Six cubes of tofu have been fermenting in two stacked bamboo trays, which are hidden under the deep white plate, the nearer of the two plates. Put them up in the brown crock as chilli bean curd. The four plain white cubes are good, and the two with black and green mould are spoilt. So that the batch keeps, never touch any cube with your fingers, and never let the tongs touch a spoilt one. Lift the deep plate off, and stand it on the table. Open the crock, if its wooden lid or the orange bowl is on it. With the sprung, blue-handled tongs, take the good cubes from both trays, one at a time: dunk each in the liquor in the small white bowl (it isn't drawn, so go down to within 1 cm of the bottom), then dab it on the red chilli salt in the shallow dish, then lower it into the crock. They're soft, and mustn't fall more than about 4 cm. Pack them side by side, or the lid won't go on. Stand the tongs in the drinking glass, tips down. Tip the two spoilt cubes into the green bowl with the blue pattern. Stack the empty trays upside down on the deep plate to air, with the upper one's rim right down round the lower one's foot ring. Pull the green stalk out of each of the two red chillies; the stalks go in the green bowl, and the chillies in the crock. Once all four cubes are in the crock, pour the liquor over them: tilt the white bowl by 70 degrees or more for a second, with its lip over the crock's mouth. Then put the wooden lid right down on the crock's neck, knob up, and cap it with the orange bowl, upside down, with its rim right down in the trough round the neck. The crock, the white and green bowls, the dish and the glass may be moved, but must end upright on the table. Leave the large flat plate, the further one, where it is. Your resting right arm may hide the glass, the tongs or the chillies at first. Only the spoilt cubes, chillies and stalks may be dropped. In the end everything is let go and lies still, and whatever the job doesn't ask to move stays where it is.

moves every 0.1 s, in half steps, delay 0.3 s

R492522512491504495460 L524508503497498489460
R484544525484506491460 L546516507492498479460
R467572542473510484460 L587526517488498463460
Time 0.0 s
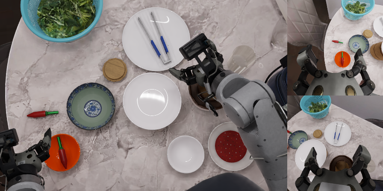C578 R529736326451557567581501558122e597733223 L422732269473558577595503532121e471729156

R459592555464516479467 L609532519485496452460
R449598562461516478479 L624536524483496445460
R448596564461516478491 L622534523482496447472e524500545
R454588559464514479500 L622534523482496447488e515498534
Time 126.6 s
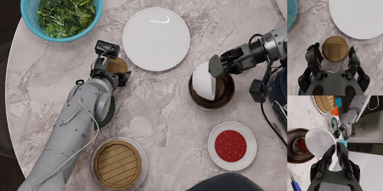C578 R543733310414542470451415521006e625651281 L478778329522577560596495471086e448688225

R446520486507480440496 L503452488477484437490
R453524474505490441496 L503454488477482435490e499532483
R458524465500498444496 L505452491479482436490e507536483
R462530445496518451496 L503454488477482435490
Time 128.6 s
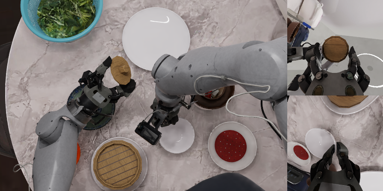C578 R514776281491593463423517561005e561651289 L489732314573477565440433544086e447714201

R506504502 L495498503
R506504502 L495498503
R504502501 L496496501
L496498501
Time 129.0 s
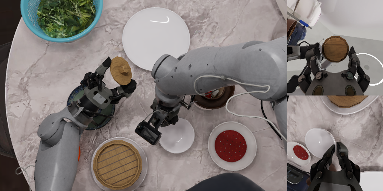C578 R514776281491593463423517561005e561651289 L489731314572476566438435544086e447715199

hold
hold
hold
hold
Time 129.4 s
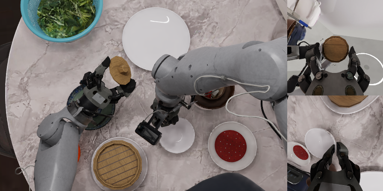C578 R514776281491593464423517561005e561651289 L488731314571476566438435544086e447715199

R504502501501500498520
R502502501501500498520
R500500500500500500516
R496496499
R496496499
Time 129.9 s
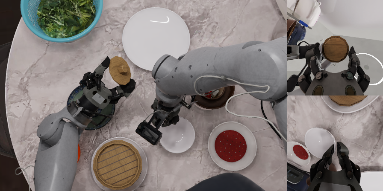C578 R515776281492593464423517561015e561651289 L488731314571476566438435544086e447715199

R496498501
hold
R501474511
R503450518
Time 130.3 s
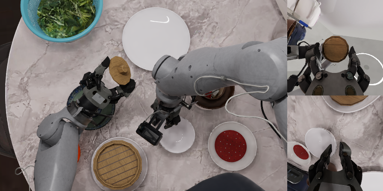C578 R515777281492593464423517561024e561651289 L488731314571476566438435544086e447715199

R492418548504512516519
R481398565504522530519
R477388579505530539512
R475388578507532542500
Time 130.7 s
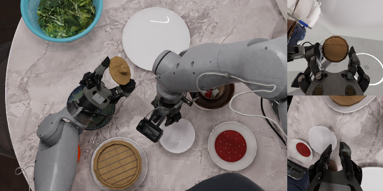C578 R515770283490593464423516562027e564646289 L488731314571476566438435544086e447715199

R476388576506534543500
R476390576504534543500e615488490
R466404567503530538500e592504493
R450414558504528537500
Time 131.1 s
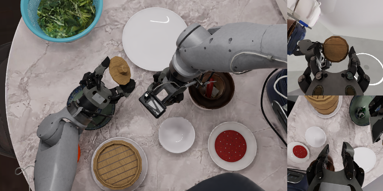C578 R510749297459587472435495576042e582636289 L488731314571476566438435544086e447715199

R439436538504520530500
R434454527502516523500
R448474514500510515500
R467488507502506507500
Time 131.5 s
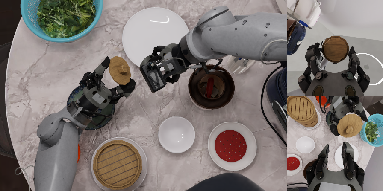C578 R502732309436575484454479586042e597635288 L488731314571476566438435544086e447715199

R484498504e501512504
R494502500e503510503
hold
hold
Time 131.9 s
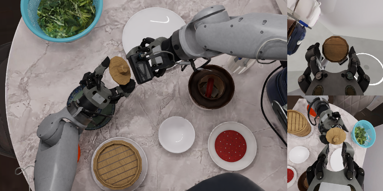C578 R492725313426566491465473590042e595636288 L488731314571476566438435544086e447715199

hold
R486518498501500498495
R470532495501500496495
R465534490
R471528492
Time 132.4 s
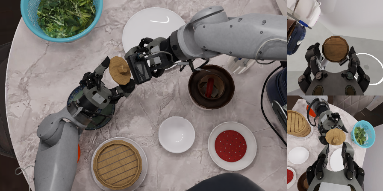C578 R491725313426566491465473590041e595637289 L488731314571476566438435544086e447715199

R484516497499500498470
R494506498499500498470
R498500499500500500481
R499500498500500500488
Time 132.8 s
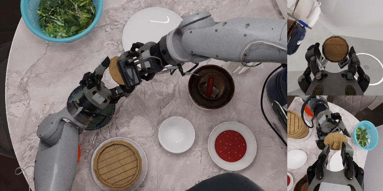C578 R486731312427568491465473590032e589640290 L488731314571476566438435544086e447715199

R499500498500500500488
R499500498500500500488
hold
hold
